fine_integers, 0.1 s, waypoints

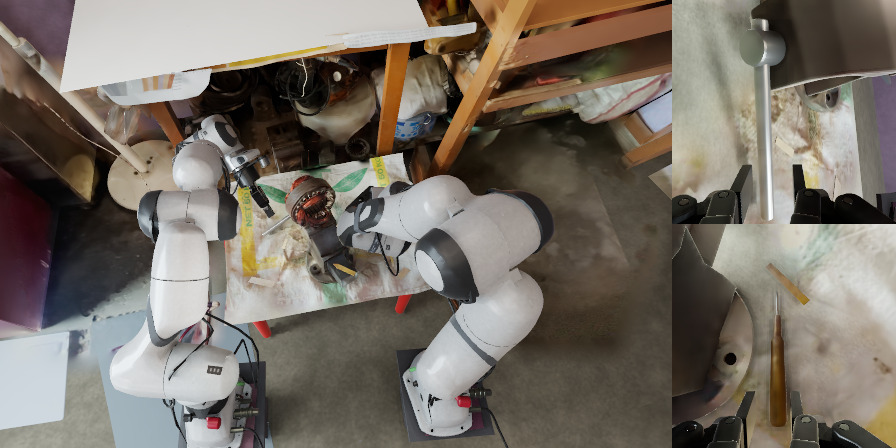R 418 -151 73, 19 18 -97, 68 -73 -1, 28. L 542 155 64, -69 -46 -56, -62 -5 79, 32. Camera -181 -21 1212, 50 -3 -87, -8 -100 -1
41776,-15106,7305,-28105,-10997,-3679,2760,54222,15529,6387,17540,-13219,-3846,3165

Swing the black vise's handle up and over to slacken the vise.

41763,-15117,7304,-28142,-10908,-3662,2763,53963,15560,6378,17504,-13195,-3859,3210
